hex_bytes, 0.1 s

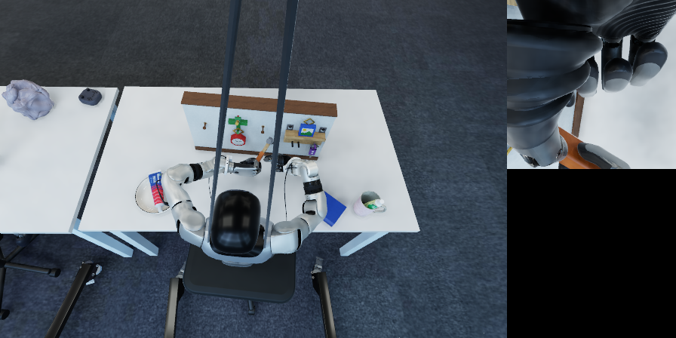R 70 897 540, -92 -12 38, 18 75 64, 37, tips -39 69 131, -37 119 130, -32 75 77, -47 78 73, -57 81 60. L 32 904 534, 52 39 76, 80 9 -59, 18, tips 15 82 129, 12 113 129, 14 81 76, 29 84 75, 42 84 66. Camera 1057, 2 88 48, 100 -2 0

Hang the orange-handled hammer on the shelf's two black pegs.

8137FC82B7FD7FD7F58A08008008008008008008008008008008008008008008008058037F7800800800FFF800800800800800800800800800800800800800800800
